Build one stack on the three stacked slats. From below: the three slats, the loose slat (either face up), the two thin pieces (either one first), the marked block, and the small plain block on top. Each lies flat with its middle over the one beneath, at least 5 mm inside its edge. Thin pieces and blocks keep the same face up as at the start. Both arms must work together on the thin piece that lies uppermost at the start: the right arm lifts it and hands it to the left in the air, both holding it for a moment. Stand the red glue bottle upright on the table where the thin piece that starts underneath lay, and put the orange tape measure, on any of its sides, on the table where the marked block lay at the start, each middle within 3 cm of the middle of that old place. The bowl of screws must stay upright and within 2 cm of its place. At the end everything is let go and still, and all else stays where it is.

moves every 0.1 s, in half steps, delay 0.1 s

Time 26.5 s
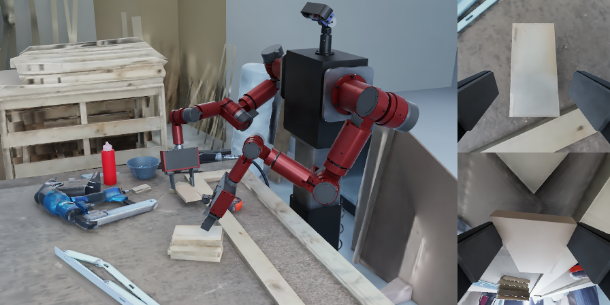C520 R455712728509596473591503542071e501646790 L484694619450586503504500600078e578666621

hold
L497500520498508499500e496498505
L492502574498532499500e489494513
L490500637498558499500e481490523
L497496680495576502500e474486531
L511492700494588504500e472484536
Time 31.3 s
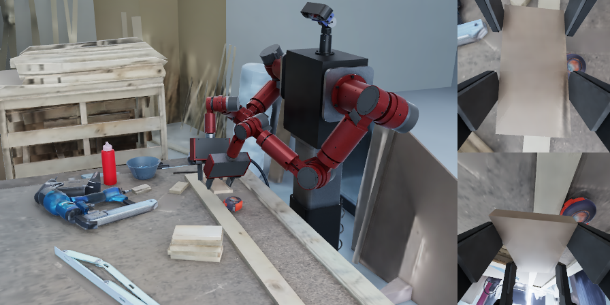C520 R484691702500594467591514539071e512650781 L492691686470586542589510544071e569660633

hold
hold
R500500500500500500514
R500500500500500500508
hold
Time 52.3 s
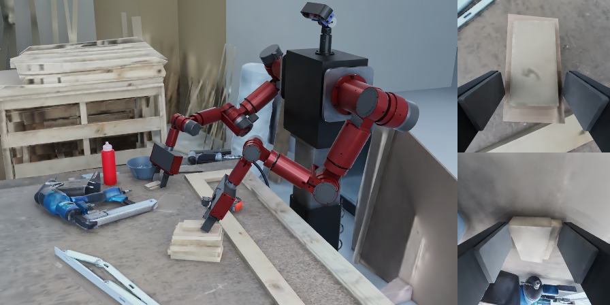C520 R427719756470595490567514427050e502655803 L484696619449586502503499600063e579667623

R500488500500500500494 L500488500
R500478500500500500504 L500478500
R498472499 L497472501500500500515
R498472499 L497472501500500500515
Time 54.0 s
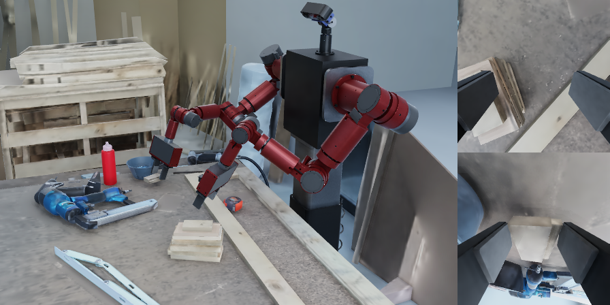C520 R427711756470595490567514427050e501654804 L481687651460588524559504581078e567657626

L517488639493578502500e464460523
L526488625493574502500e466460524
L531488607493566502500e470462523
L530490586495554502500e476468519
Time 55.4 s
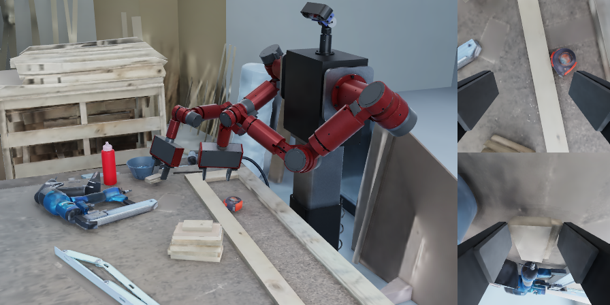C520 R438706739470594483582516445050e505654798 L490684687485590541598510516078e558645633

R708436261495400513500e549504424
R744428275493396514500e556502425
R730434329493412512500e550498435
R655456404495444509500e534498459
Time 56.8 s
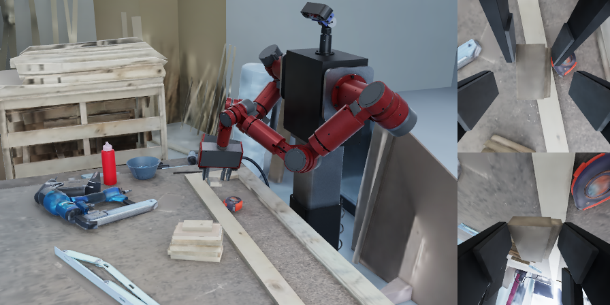C520 R488688696482588457596525511050e514656786 L490684687485590541598509516078e558645633

R502478501
R502482501
R500488500
R500494500
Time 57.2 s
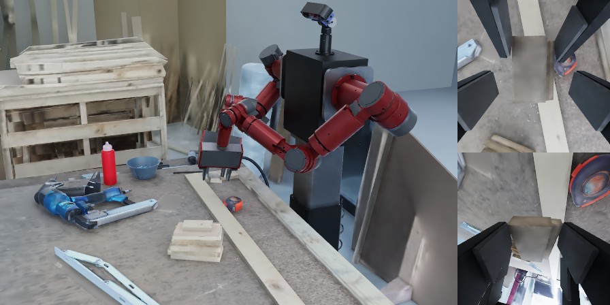C520 R489684697482588457596525511050e514655785 L490684687485590541598509516078e558645633

hold
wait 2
L500500500500500500494
L500500500500500500494
L500500500500500500488
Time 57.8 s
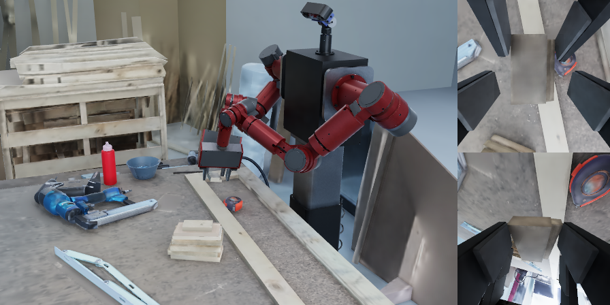C520 R489684697482588457596525511050e514655785 L490684687485590541598510516074e558645633

L500500500500500500488
L500500500500500500488
L500500500500500500488
L500500500500500500488
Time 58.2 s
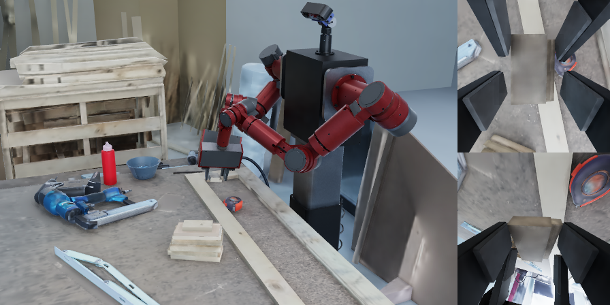C520 R489684697482588457596525511050e514655785 L490684687485590541598510516052e558645633

L500500500500500500488
L500500500500500500488
L500500500500500500488
L500500500500500500488
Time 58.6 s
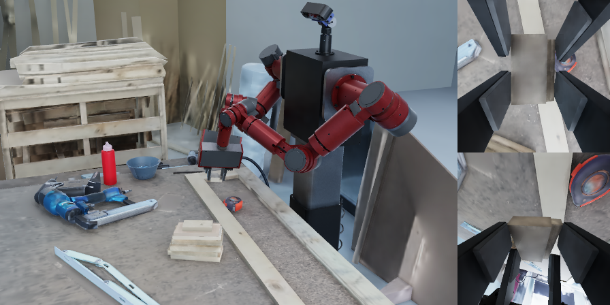C520 R489684697482588457596525511050e514655785 L490684687485590541598509516043e558645633

L500500500500500500494
L500500500500500500494
L500500500500500500494
L500500500500500500504
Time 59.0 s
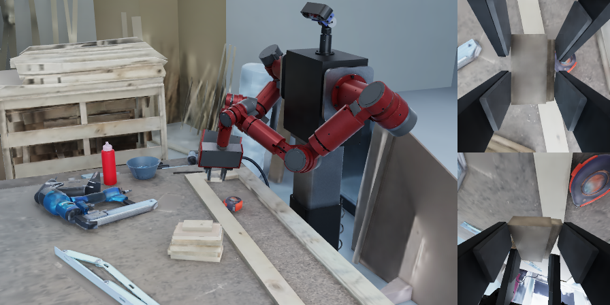C520 R489684697482588457596525511050e514655785 L490684687485590541598509516043e558645633

hold
hold
R500500500500500500518
R500500500500500500518
R500500500500500500506
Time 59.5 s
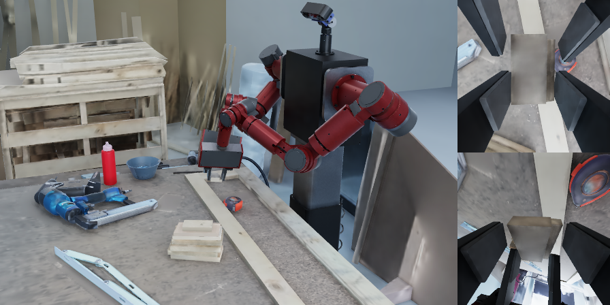C520 R489684697482588457596525511068e514655785 L490684687485590541598509516043e558645633

hold
hold
hold
R500490504500500500511
R499478508500500500511
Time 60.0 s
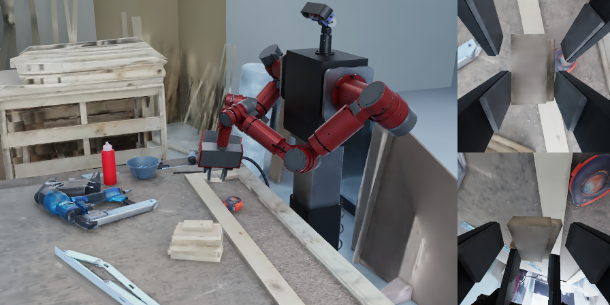C520 R489683697482588457596525511077e513654785 L490684687485590541598509516043e558645633

R498484506
R498484506
R498478510
R498484506
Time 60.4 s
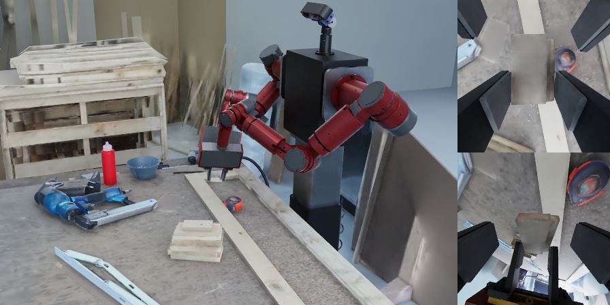C520 R488679699482588457596525511078e512653785 L490684687485590541598509516043e558645633

R499496502
hold
hold
hold
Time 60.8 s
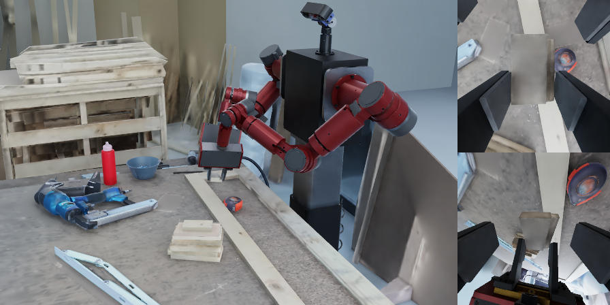C520 R488678699482588456596525511078e512653785 L490684687485590541598509516043e558646633

L496500492500494500500e503504499
L485502471502478501500e507512492
L473504441504460500500e516522485
L466508408508444496500e522530480
L464510384510430497500e528536476
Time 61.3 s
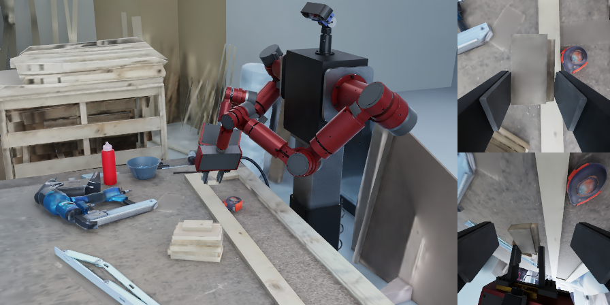C520 R488678699482588457596525511078e512653785 L485684674474589538589508544043e561650630

L469512360510420497500e533540474
L479514345510416497500e537540475
L491514339511416500500e539538476
L506512345510422502500e539536476
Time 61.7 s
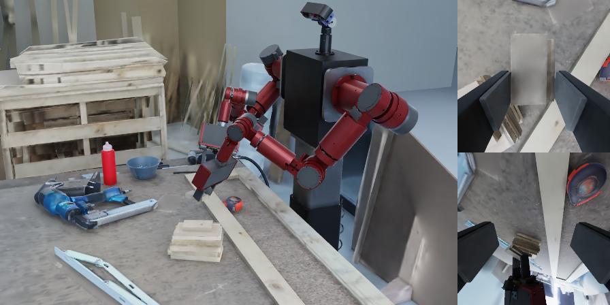C520 R488678699482588457596525511078e512653785 L479686637453586518538501592043e569658625

L517510363506434502500e535528481
L518508394504450501500e526520486
L513504437504470501500e515512493
L506502477502490501500e507504498
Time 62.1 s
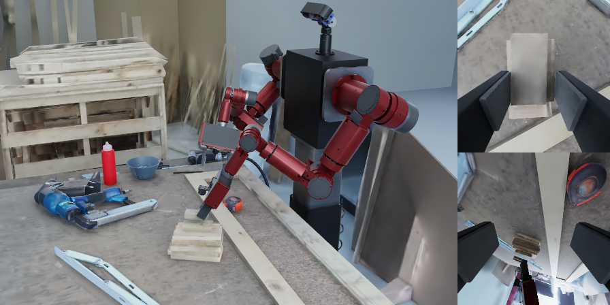C520 R488678699482588457596525511078e512653785 L482687618448585505507498600043e574663622

hold
hold
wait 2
R518538504506492502500e512514507
R561618518519476505500e542546520
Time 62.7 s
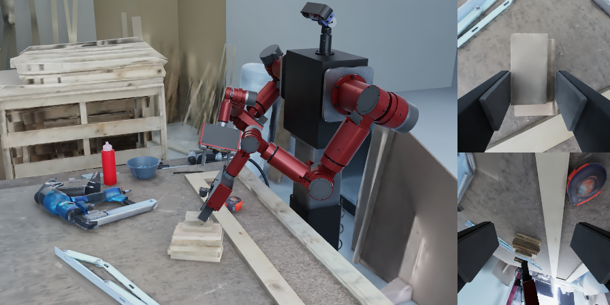C520 R490681699482589457596526514078e514656786 L482687618448585505507498600043e575663622

R603670534528464504500e566566529
R596638534522470499500e559552526
R547560517509488499500e527524514
R509512505
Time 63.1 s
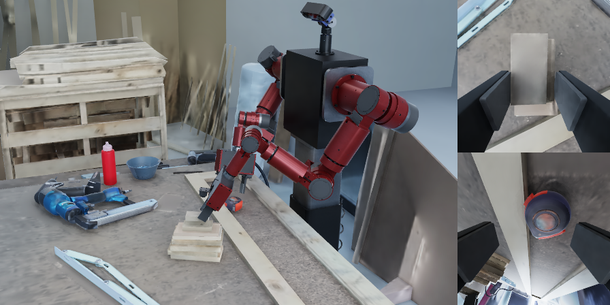C520 R506707705487594468590524535078e522664790 L482687618448585505507498600043e575663622

R500502500
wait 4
R501506498500496500500 L500502500
R501512496500492500500 L500506500
R501516496500492500500 L500508500
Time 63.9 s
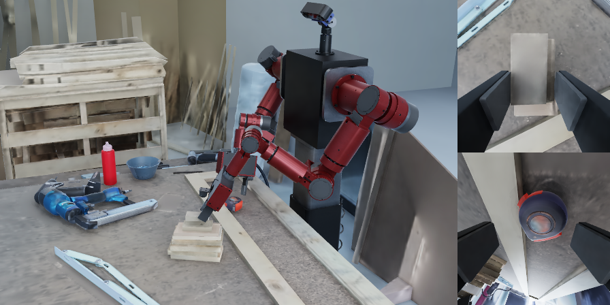C520 R506709704489594467589525539078e523664791 L482688618448585505507498600043e575663622

R500516494500492500500 L500508500
R501518498 L500508500
R499522502 L500508500
R499526502 L500508500
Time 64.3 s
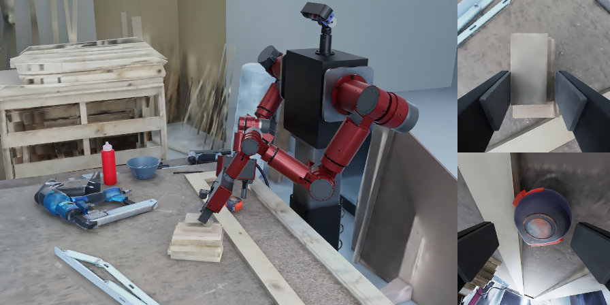C520 R506713703490594466588525541078e523665791 L482690618448585505507498600043e575664622

R499526502 L500506500
R499520502 L500510500
R499516502 L500514500
R500512500 L502510501
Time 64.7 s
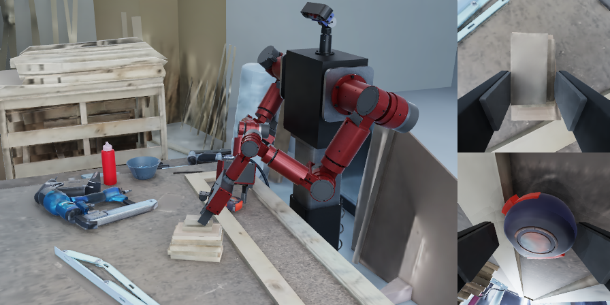C520 R506717703490594467588525541078e524666792 L482692618448585505507498600043e576664622

R502510501 L502506501
R500504500500500500494 L500504500500502500516
R499502502500500500494 L500502500500502500516
R500500500500500500488 L499500497500500500505
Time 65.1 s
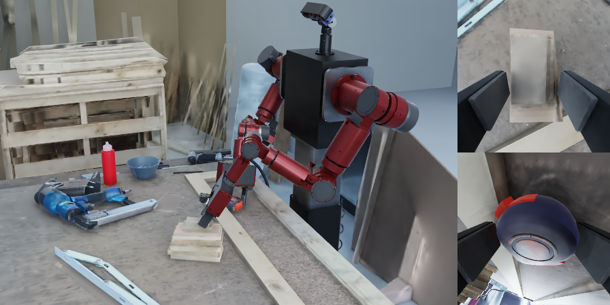C520 R506718703490594467588524541074e524666792 L482692618449586506508498600059e577665622

R500500500500500500488
R500500500500500500488
R500500500500500500494
R500500500500500500494
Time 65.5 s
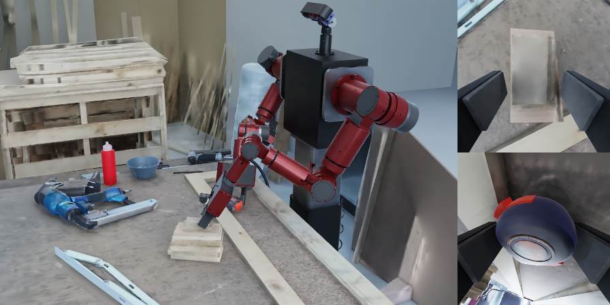C520 R506718703490594467588524541069e524666792 L482692618448586506508498600059e576664622

R500488500500500500494 L500488500
R500476500500500500504 L500476500
R499472497 L497472501500500500519
R499472497 L497472501500500500519
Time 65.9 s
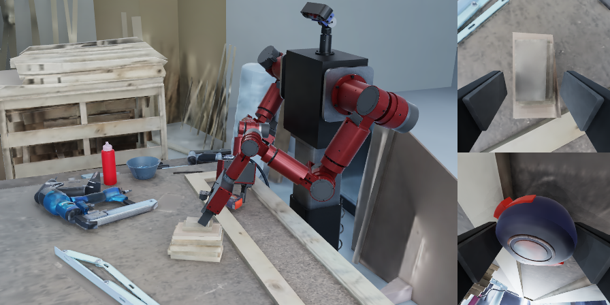C520 R506713704490594467588524541069e523665791 L482688618449586505508498600075e575663622

R501470498 L499470502499500502505
R501470498 L499470502
R499472497 L497472501
R499472497 L497472501
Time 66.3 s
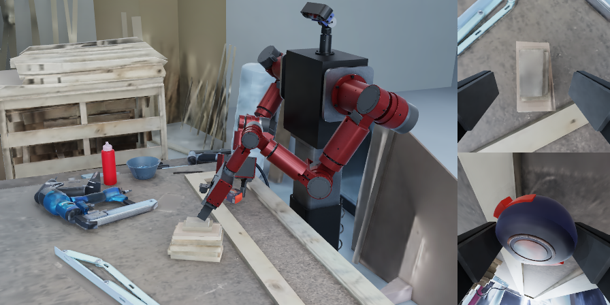C520 R506708704490594467588524541069e522664790 L482683618449586505508499600078e573661621

R501472498 L498472499
R501472498 L498472499
R501484498 L499482502
R499494497 L499494502
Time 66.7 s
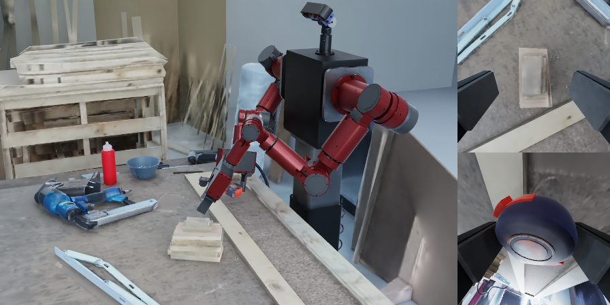C520 R506703704490594467588524541069e521663789 L482678618448585505508499600078e571659621

hold
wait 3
R485502507501508498500e497500501
R446510525503528499500e492502510
R398520550503554499500e483502522
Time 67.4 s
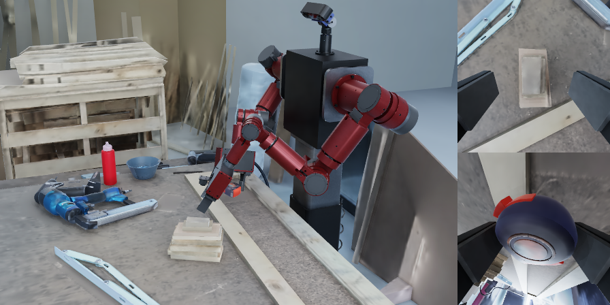C520 R498705707485594470594523526069e519663791 L482678618448585505508499600078e571659621

R362526579503572497500e477504532
R344528604503582499500e475504538
R345526620502588501500e474504542
R358522629501584503500e475502540
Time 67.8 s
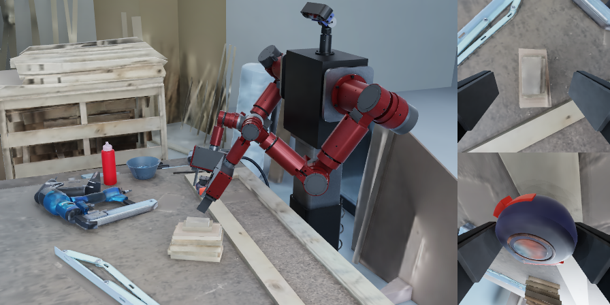C520 R469710727472595483594522473069e516663797 L482678618448585505508499600078e571659621

R381516625499574504500e480502537
R413514602499558502500e485502529
R451508563501534503500e490498515
R483502523499512502500e495500507
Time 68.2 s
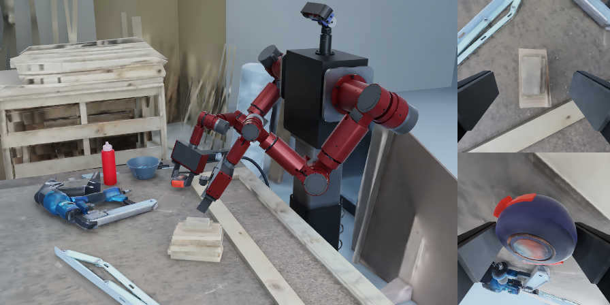C520 R450712748465594496572524435069e512664803 L482678618448585505508499600078e571659621

R496500505
hold
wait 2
R500512500
R500522500
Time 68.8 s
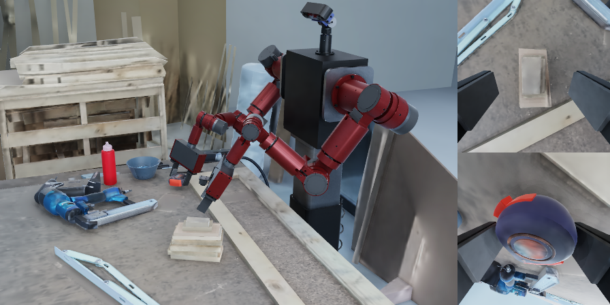C520 R449713748465594496572524435069e512664804 L482678618448585505508499600078e571659621

R502520501
R502516501
R500512500
R500506500
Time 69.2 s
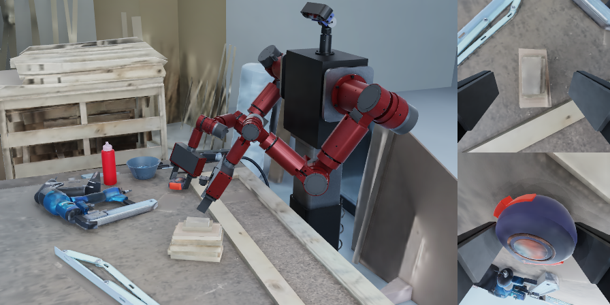C520 R449717748465594496572524435069e513665804 L482678618448585505508499600078e571659621

R502502501501500498514
R502502501501500498510
hold
hold
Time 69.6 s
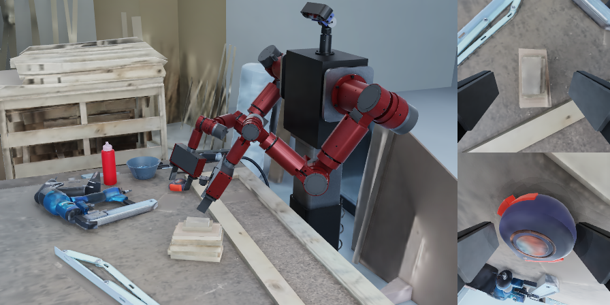C520 R450717748466594496572524435079e513664804 L482678618448585505508499600078e571659621

hold
hold
R500488500
R500476500
R498472499
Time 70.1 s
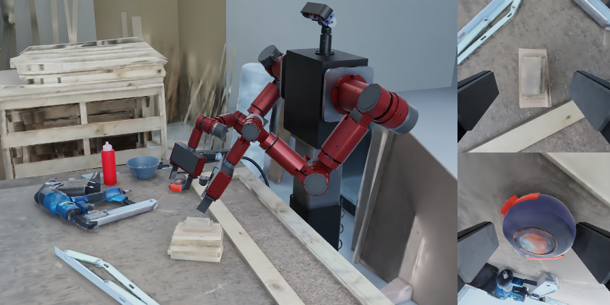C520 R450714748466594497572524435079e512664804 L482678618448585505508499600078e571659621

R498472499
R498472499
R499472497
R499472497
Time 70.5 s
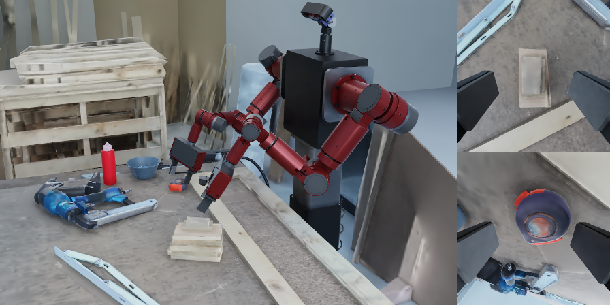C520 R450709748466594497572524435079e511663803 L482678618448585505508499600078e571659621

R498472499
R500472500
R501472498
R499484497
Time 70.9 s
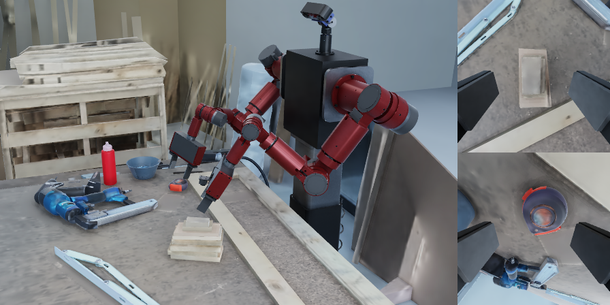C520 R450703748466594496572524435079e509661803 L482678618448585505508499600078e571659621

R498496499
hold
hold
R494500500499502502500e501502503
R475502499493506506500e497500508
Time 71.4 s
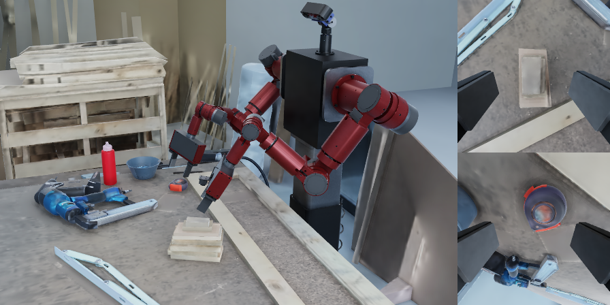C520 R448702748465593495571524434079e508661803 L482678618448585505508499600078e571659621

R450502503488512510500e494500515
R428502510484518515500e490500520
R412498514478522520500e489500524
R398494522477524521500e488498527
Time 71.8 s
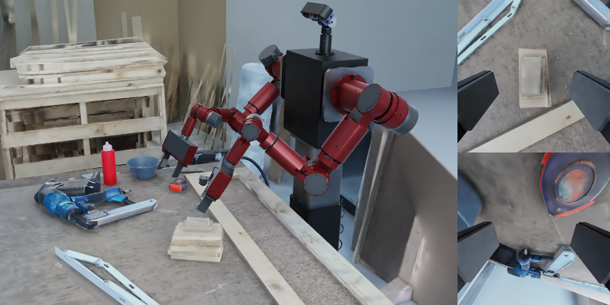C520 R434702748453588488560522423079e507661806 L482678618448585505508499600078e571659621

R390488527475524523500e487496529
R387480535473522526500e487498534
R390476544473520526500e489498536
R396472549474518524500e487496534
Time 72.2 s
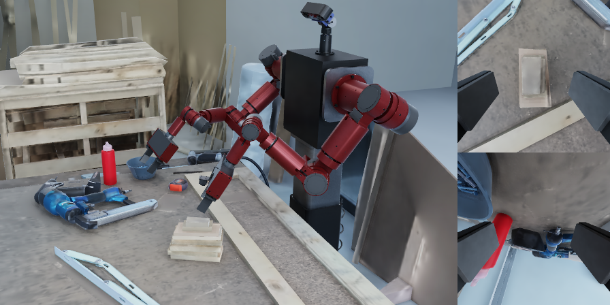C520 R409698754435573480543514411079e505660813 L482678618448585505508499600078e571659621

R405468550474516524500e488494532
R418468549477512521500e491496531
R434472546480510518500e493496525
R447474538484506515500e494496521
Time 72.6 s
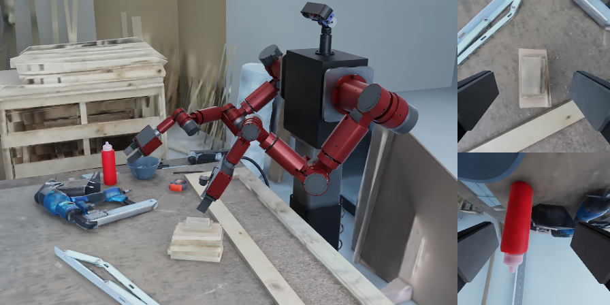C520 R390690764421555473533502406079e503659819 L482678618448585505508499600078e571659621

R465482532490504511500e494496517
R480488520493504506500e497498509
R493498508e499498502
hold
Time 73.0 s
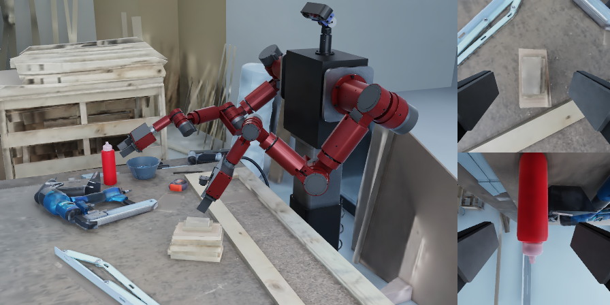C520 R386688768418550473531499405079e502659822 L482678618448585505508499600078e571659621

hold
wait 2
R492502499
R482506497
R479506494
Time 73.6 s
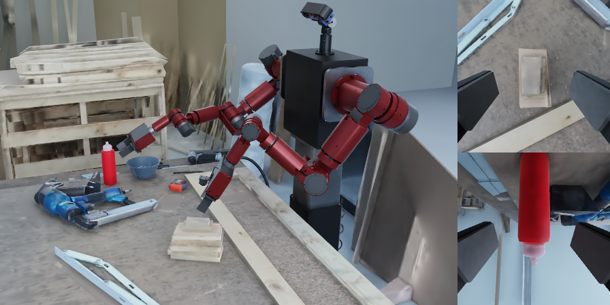C520 R384688767418550473531499405079e501657820 L482678618448585505508499600078e571659621

R479504494
R479504492
R479504492
R480502490
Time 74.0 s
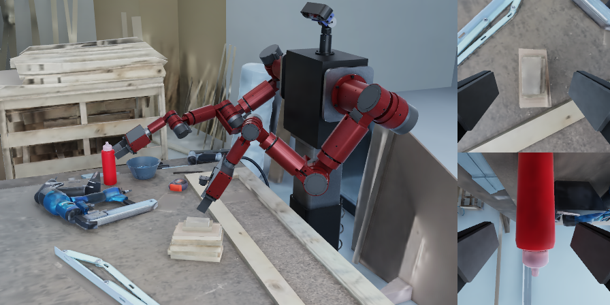C520 R379690766418550473531499405079e498654816 L482678618448585505508499600078e571659621

R480502490
R479502492
R479502492
R484502492
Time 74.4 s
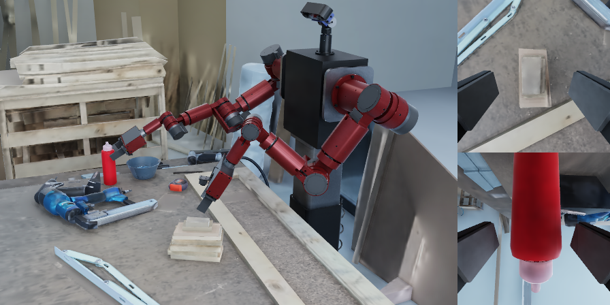C520 R375690765418550473531499405079e496650811 L482678618448585505508499600078e571659621

R488500493
R495500496502500501494
R499498497502500501494
R500500500500500500488
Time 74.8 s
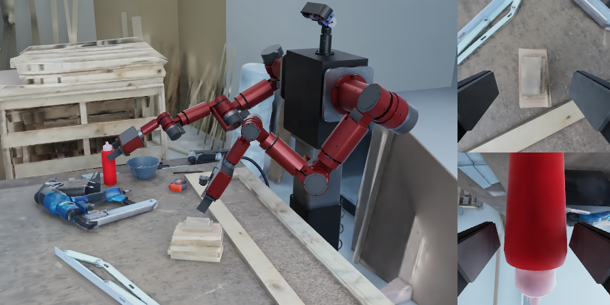C520 R373690764418550473531500405071e495647807 L482678618448585505508499600078e571659621

R500500500500500500488
R500500500500500500488
R500500500500500500488
R500500500500500500488
